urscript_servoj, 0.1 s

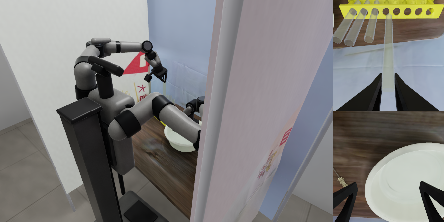R joints -16 82 -15 -142 -21 -47 -85, 307 -193 167, 0 -2 -100, 4 100 -2, 89. L joints -89 45 -72 -85 -59 -57 -30, 508 144 300, 38 -10 -92, 26 97 0, 18. Camera -433 -666 909, 63 53 -56, 64 -77 0
servoj([-0.2861, 1.4393, -0.2644, -2.4827, -0.3687, -0.8119, -1.4892]) # right
rq_move(3) # right
servoj([-1.5501, 0.7848, -1.2629, -1.4799, -1.0218, -0.9910, -0.5164]) # left
rq_move(205) # left

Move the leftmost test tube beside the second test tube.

servoj([-1.5465, 0.7845, -1.2718, -1.4867, -1.0169, -0.9780, -0.5256]) # left
rq_move(217) # left
